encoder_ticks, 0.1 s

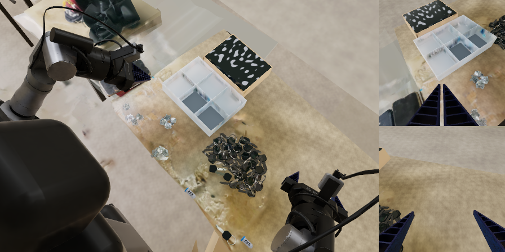R joints -22 -39 -10 -104 -47 68 -98, 530 -326 112, 76 21 -61, 27 -96 0, 103. L joints -5 29 18 -132 52 85 107, 401 239 118, 65 -38 -66, -53 -85 -3, 7. Camera 173 -202 958, 24 26 -94, 74 -67 0
1802,1606,1931,867,1515,2824,938,103,1990,2375,2257,541,2639,3011,3267,7

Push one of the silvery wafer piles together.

1802,1606,1931,867,1515,2824,938,103,1992,2436,2287,597,2751,3042,3358,6
